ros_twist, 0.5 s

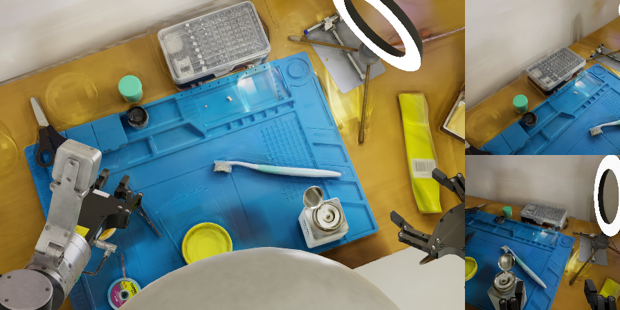R 190 -291 184, 88 36 -32, 38 -92 2, 69. L 361 64 142, 57 -48 -66, -65 -76 0, 20. Camera 110 -8 1107, 23 -9 -97, -36 -93 0

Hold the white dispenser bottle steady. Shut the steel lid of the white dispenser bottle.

right_twist: {linear: {x: -0.063, y: 0.167, z: -0.172}, angular: {x: -0.06, y: 0.19, z: -0.61}}
right_gripper: {position: 0.069}
left_twist: {linear: {x: -0.128, y: -0.225, z: -0.023}, angular: {x: 0.07, y: 0.07, z: -0.75}}
left_gripper: {position: 0.020}
